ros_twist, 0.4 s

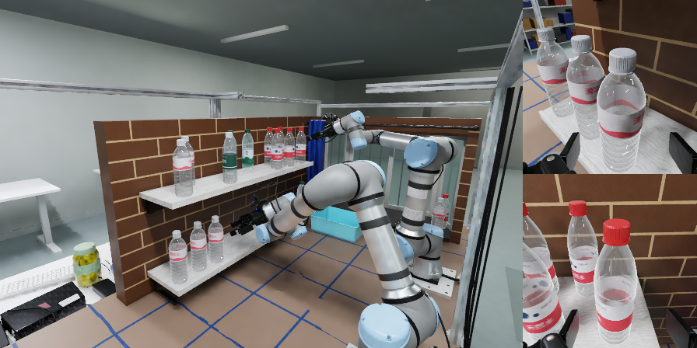R 666 -437 613, 91 -3 -42, -3 -100 -1, 87. L 686 236 259, 67 62 -42, 68 -74 0, 88. Camera -125 1032 774, 61 -76 -22, -78 -62 0

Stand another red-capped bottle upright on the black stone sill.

right_twist: {linear: {x: 0.188, y: 0.007, z: -0.083}, angular: {x: 0.00, y: 0.00, z: 0.00}}
right_gripper: {position: 0.087}
left_twist: {linear: {x: 0.000, y: 0.000, z: 0.000}, angular: {x: 0.00, y: 0.00, z: 0.00}}
left_gripper: {position: 0.088}
